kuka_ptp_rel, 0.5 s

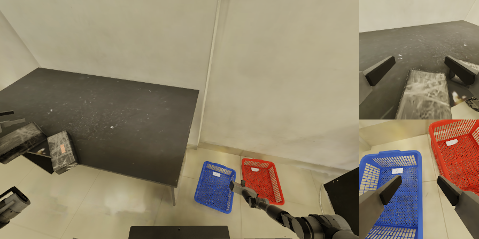R joints 121 -84 -96 6 10 -13 18, 539 -424 191, 60 -13 -79, -35 -93 -11, 59. L joints -109 -67 43 -100 -63 101 51, 589 683 854, 76 -44 -48, -50 -86 -1, 82. Torso joints 399. Base. Camera 145 1 1331, 67 -1 -75, -1 -100 0

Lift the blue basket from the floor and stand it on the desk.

R: PTP_REL {A1 0.03, A2 0.00, A3 -0.01, A4 0.09, A5 0.00, A6 -0.01, A7 0.00}
R: GRIP(58.4)
L: PTP_REL {A1 -1.21, A2 1.03, A3 0.38, A4 -0.88, A5 -0.35, A6 1.17, A7 -2.14}
L: GRIP(81.5)
SET_torso({t1 -15.1})
